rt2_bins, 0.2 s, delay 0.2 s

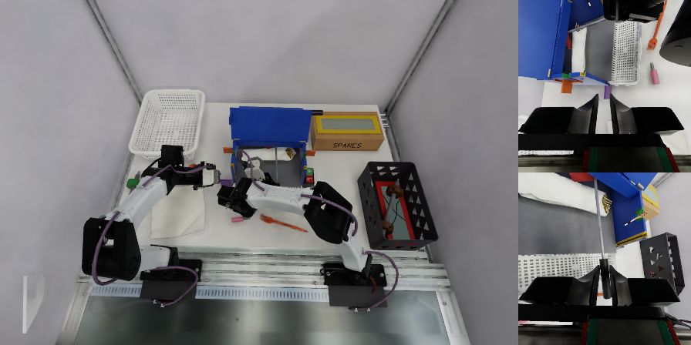R 266 -42 115, 79 -42 -44, -12 -82 56, 18. L 290 162 137, 27 -83 -48, -91 -6 -41, 20. Camera -171 2 960, 51 2 -86, 3 -100 0

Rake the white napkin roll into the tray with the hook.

0 127 128 128 129 127 128 255 128 128 128 128 128 128 194
